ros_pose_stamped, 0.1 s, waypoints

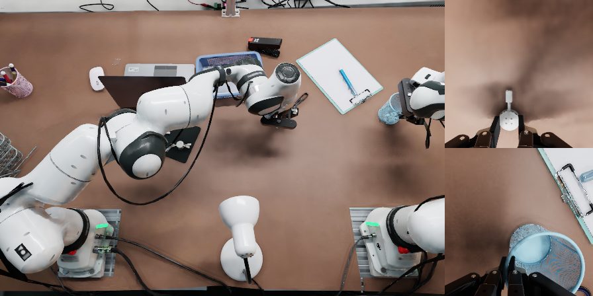R 395 -627 87, 5 0 -100, 100 -2 5, 7. L 427 -181 16, 6 -11 -99, 19 98 -9, 27. Camera -46 29 1028, 32 2 -95, -1 -100 -2
right_pose: {position: {x: 0.3954, y: -0.6267, z: 0.0869}, orientation: {x: 0.712, y: 0.701, z: 0.020, w: 0.018}}
right_gripper: {position: 0.0073}
left_pose: {position: {x: 0.4270, y: -0.1805, z: 0.0161}, orientation: {x: 0.094, y: 0.994, z: -0.050, w: 0.037}}
left_gripper: {position: 0.0266}

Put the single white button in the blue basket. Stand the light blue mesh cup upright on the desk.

right_pose: {position: {x: 0.3957, y: -0.6271, z: 0.0871}, orientation: {x: 0.714, y: 0.699, z: 0.018, w: 0.020}}
right_gripper: {position: 0.0000}
left_pose: {position: {x: 0.4262, y: -0.1728, z: 0.0388}, orientation: {x: 0.093, y: 0.994, z: -0.049, w: 0.034}}
left_gripper: {position: 0.0004}
